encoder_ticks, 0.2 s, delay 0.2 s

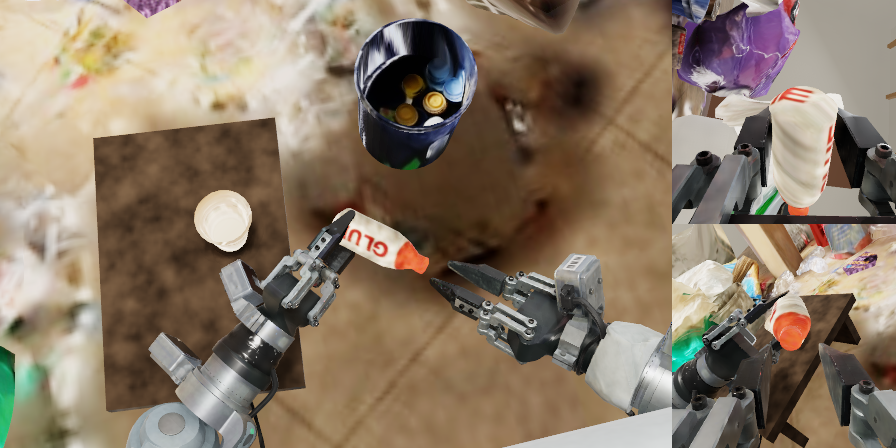R joints -84 17 -18 125 62 25 3, 287 -90 316, 68 66 -32, 49 -73 -48, 33. L joints 75 -59 4 -87 -113 27 36, 370 -12 281, 61 -78 16, 14 30 94, 35. Camera 108 66 1175, 29 -7 -96, -22 -97 0
1088,2245,1849,3469,2752,2331,2085,33,2905,1373,2097,1057,768,2355,2460,35

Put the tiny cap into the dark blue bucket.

1108,2290,1846,3454,2730,2307,2095,32,2905,1373,2098,1058,767,2355,2460,0
